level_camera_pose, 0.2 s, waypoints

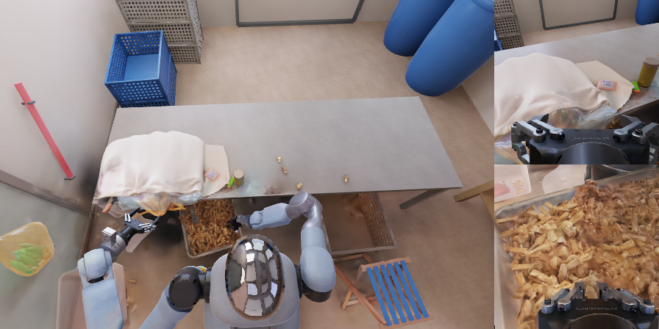R -144 1519 322, -67 74 8, 12 0 99, 18. L -443 1031 279, 29 56 77, 93 1 -36, 103. Camera 1273, 0 89 45, 100 0 0
R464880331433574508512500599018 L389758320529556577593501464103

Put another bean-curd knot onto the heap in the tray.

R465882331434575509513500599000
